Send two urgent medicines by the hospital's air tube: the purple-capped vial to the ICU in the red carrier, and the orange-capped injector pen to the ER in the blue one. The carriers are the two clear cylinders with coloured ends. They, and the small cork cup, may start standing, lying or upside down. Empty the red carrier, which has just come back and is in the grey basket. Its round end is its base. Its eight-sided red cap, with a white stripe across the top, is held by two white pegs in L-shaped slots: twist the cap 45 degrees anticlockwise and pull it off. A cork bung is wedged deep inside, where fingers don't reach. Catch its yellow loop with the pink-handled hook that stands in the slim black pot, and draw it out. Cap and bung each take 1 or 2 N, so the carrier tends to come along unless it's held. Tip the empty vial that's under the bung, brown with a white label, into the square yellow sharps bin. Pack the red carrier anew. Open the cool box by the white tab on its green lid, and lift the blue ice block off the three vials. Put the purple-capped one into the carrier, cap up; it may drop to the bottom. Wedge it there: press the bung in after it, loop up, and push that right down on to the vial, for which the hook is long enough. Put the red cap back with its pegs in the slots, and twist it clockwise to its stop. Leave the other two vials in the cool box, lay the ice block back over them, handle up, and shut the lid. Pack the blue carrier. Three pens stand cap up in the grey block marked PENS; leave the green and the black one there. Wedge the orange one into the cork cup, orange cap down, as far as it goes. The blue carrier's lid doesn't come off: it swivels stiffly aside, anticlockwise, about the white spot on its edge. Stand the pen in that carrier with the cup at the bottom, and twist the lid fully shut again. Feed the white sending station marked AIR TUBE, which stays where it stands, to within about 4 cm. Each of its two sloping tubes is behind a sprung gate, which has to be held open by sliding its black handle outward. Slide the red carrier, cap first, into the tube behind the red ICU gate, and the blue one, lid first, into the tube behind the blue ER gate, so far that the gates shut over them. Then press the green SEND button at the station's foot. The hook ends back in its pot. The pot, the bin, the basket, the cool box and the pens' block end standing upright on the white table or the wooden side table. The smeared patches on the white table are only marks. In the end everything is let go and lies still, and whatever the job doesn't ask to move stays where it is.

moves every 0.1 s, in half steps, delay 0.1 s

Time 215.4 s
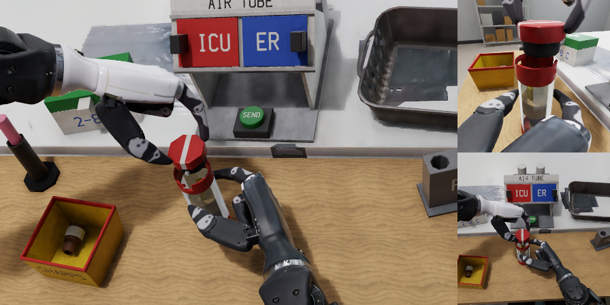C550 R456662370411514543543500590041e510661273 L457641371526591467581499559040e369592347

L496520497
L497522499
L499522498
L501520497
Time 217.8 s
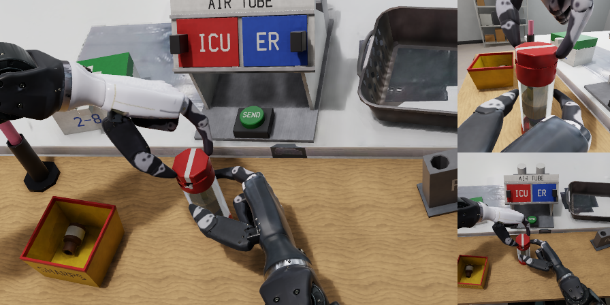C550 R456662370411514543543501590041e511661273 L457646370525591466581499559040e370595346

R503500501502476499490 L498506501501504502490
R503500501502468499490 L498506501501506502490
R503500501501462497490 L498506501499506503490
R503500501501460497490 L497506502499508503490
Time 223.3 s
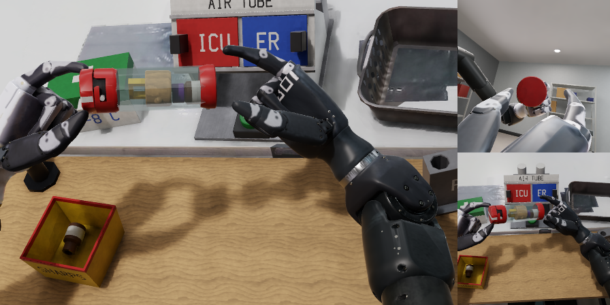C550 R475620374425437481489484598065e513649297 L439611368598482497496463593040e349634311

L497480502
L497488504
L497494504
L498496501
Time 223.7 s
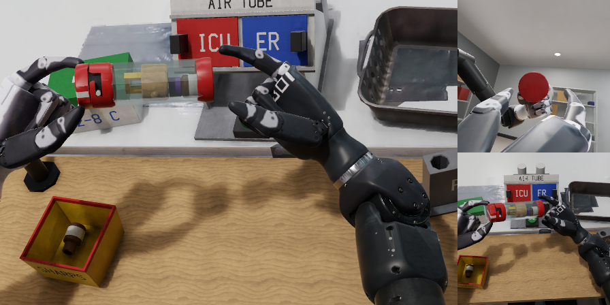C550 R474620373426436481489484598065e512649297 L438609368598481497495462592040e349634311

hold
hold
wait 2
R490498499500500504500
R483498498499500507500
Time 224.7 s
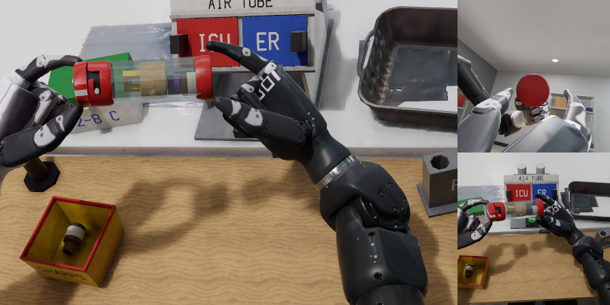C550 R470617373430431482490485598065e508650296 L438608368598480498495462592040e349634311

R485492494500500500460
R491498496502498499460
R497502499500500500460
R497502499500500500462
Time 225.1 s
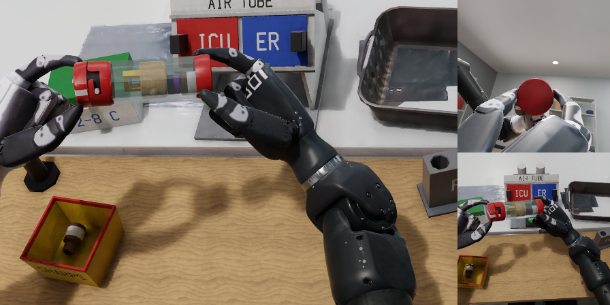C550 R468615372431430482491484598042e506651295 L438608368598480498495462592040e349634311

R496500497502498499462
R496502497502498499462
hold
hold
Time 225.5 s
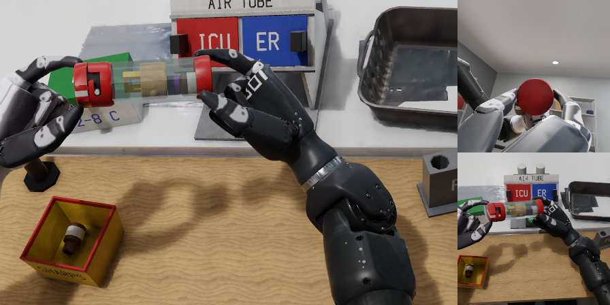C550 R468615372431430482490484598042e506651295 L438608368598480498495462593040e349634311

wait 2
L500498500502500499529
L500498500502500499529
L500498500500500500523
R504496503 L503506501498500501506
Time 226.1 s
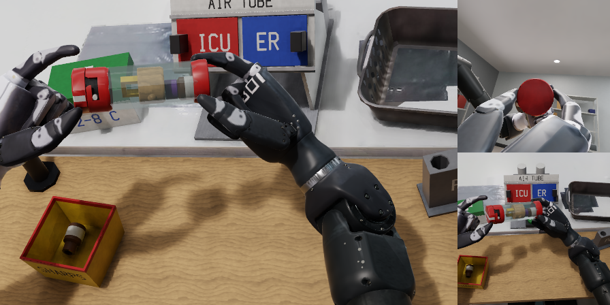C550 R467616372430431481489485598042e506651295 L438607368598479497494462592058e349634311

R504496503 L502506499
R504496503 L500506500
R503498501
L491506500
L479506500
L460510502
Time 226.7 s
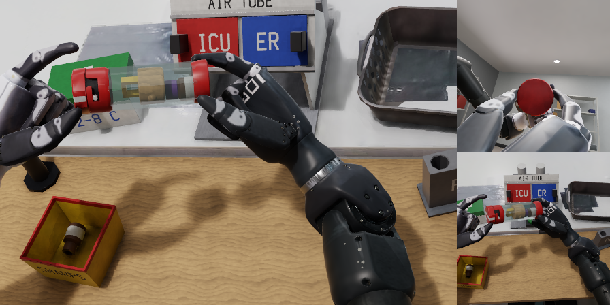C550 R467616372430431481489485598042e506651295 L438607368598479497494461592060e349634310

L444516502e478508460
L449516503e486516458
L458514503
R501500502503504489490 L479510500
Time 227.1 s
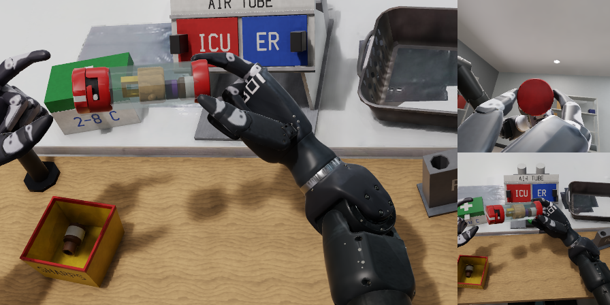C550 R467616372430431481489484598042e506651295 L429609368598480497494461592060e346634305

R499500503504508479490 L493504499e511522483
R501500502515516457490 Le517528481
R503498501524522441490
R511494503535528432490 L504510503505500509531
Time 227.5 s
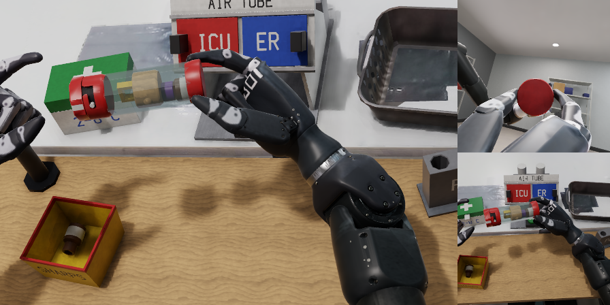C550 R465617372417447484493481598042e511651294 L427609368598479498494462592060e347637303

R514488504542532431490 L507512508510498522531
R512486505544534432490e551486501 L510518522521496541516e500490516
R511486503546534435490e545488498 L513520532529494557500e498480529
R506484503544534439490 L512520542533490564500
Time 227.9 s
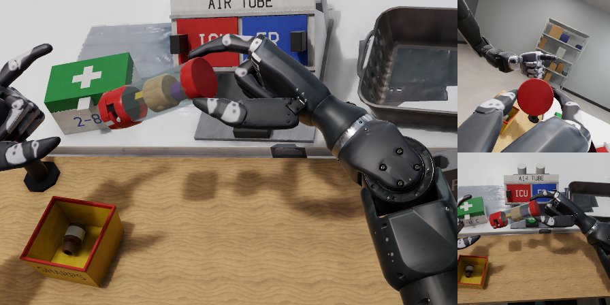C550 R466617373400495498500456590042e522648294 L430614370600500498502452588088e346635305

R504486503540534436490 L514520542536490569500
R506484506537536436490 L517520543538492573500
R504482507537538436490 L520520539537494571500
R500480509535536432490 L521518541537492571500
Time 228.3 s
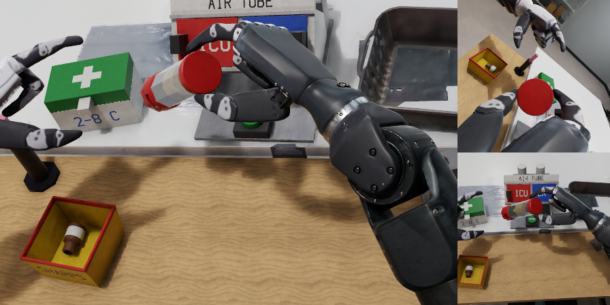C550 R466617375411537526496436576042e528645295 L433620378588546511523437574088e345627313

R496478509530534431490 L521518541537492571500
R494474510526530431490e494464547 L524516539537492571500
R493468513522528433490e473464554 L526514538536492569500e539470558
R485472511515518453490 L528514537536494569500e552482556
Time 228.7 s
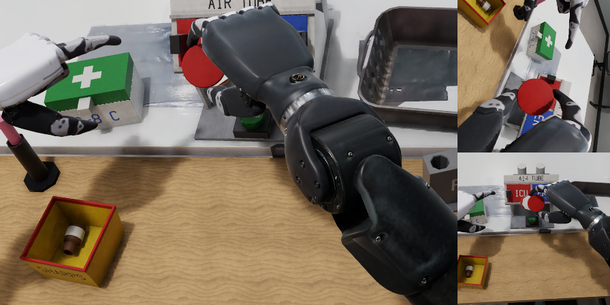C550 R468617377449567554479429567042e531640300 L435627386553578533552439560088e348617324

R475476505509508470490 L534516536534494566500
R490480506507504484490e469496518 L536520535534492566500
R493484504 L536518535535492567500
R493494499 L535518531533494564500e586512544
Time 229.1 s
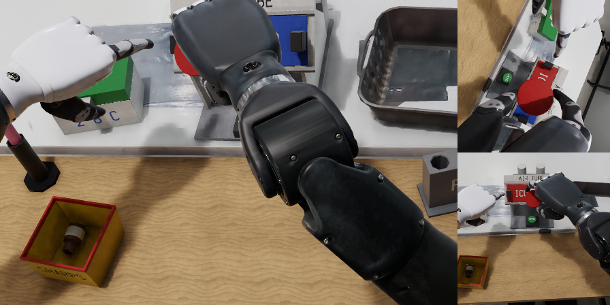C550 R466613379466572560470431565042e526637305 L438633394508582556575458551088e358613334

Re469518494 L534516532530494559500e586524532
Re463524491 L529518518519494538500
R495504498 L519514510511496524500
R495508498 L508502507506498510500
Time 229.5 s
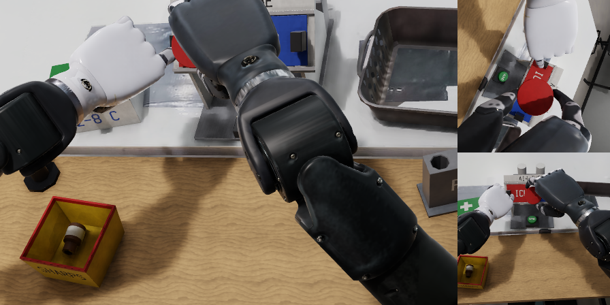C550 R465612379466571561470430564042e522639305 L443637399479567571586478547088e371615340

R504502503e484510495 L502500503
R506498503e485508497
hold
hold
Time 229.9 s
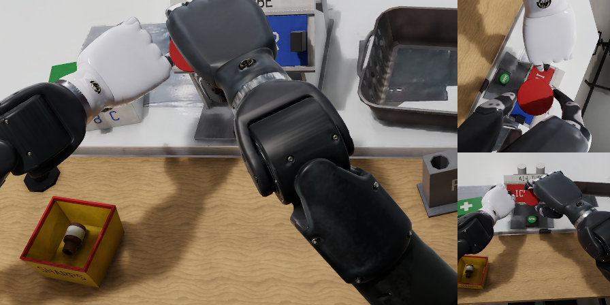C550 R465613379466571561470430565042e520641304 L443637400477565572586480546088e372614341

hold
hold
hold
hold
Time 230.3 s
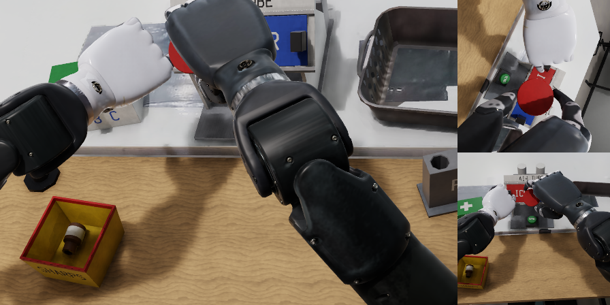C550 R465613378466572561469430565042e519641304 L444637400476565572586480547088e373615341

hold
L502506508502496499500
L504512516
Re471514493 L510524526504494500500
Re461518492 L512530534509492500500e534540490
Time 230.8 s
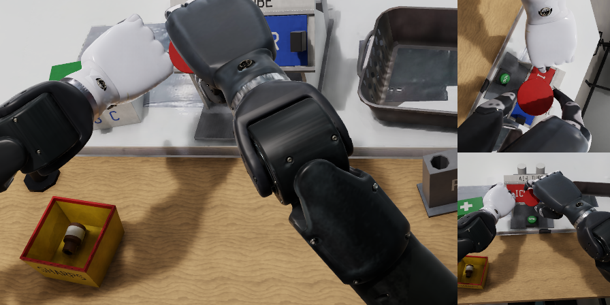C550 R466613379466572561469430565042e519641304 L444638403474564572585479549088e375616341

R492504498 L509530520509490500500e532550484
R492504498 L505528504508488498500
R505500502 L488518500515484498500
R507498501e467512493 L475514500521478500500
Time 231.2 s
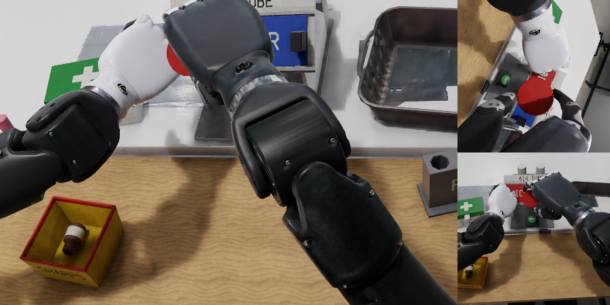C550 R465613378465572560469431565042e515643303 L444641407468557576581474553088e380623339

Re464514493 L463516500514482501500e503554464
R492502498 L457520501507488501500e492552461
R490506503 L451522502501494497500
R495508512 L449520503
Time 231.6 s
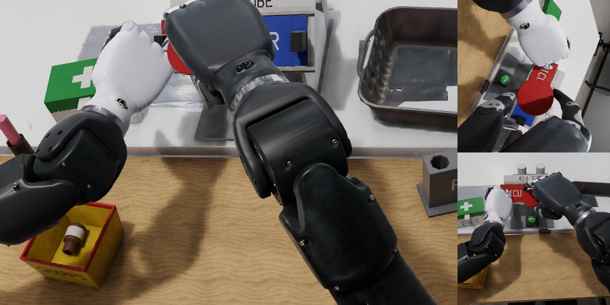C550 R464613378465572560469430565042e511645302 L439641408461548579575466557088e380631334

R489512522501498502490 L447512507
R482516526 L449510508e471514477
R484516520e472504499 L460506506e483518477
R486512517500498500490 L471508502
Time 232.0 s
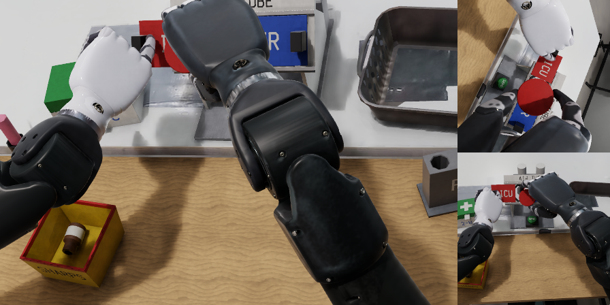C550 R462616382464572560470430565042e510645302 L431642409461548578575467557088e375632331

R486508517 L482506501
R491508517499498503490 L483504503
R491506512 L483504503
R491504512 L483504503e497510490
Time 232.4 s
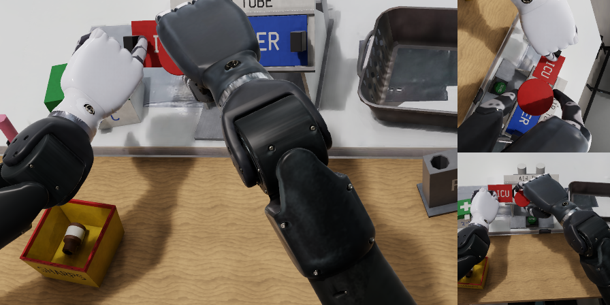C550 R460619385463572559470431566042e507645303 L429642410461548578575467558088e374634330

R493500508 L485504502e499512489
R495498507 L491504500
R494498510 L496504500
R494498510503498501490 L496504500
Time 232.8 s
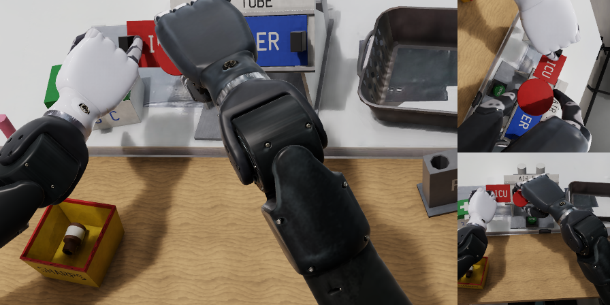C550 R459620387462572558470431566042e506645303 L428642410461549578574467558088e374635329

R496496505 L496504500
R498494501 L496504500
R498494501 L496504500
R498494501 L496502500
